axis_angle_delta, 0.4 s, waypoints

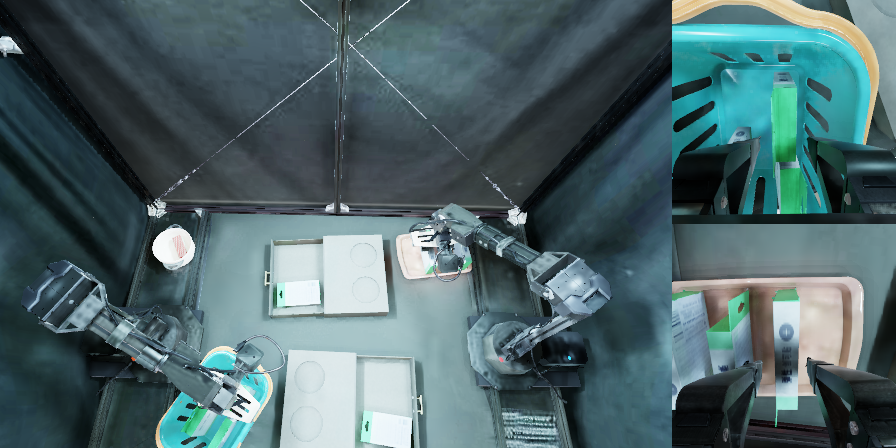R 278 -280 83, 0 -2 -100, -12 99 -2, 35. L -145 233 134, -1 -2 -100, -48 -88 2, 36. Camera -176 11 1138, 45 -1 -90, 2 -100 1

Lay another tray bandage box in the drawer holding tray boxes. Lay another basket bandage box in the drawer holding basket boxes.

right position: -0.2 0.0 -2.8; rotation: -0.57 0.75 -0.34 0.3; gripper: 3.4
left position: 0.2 -0.1 -4.7; rotation: 0.82 0.32 0.48 0.3; gripper: 3.5
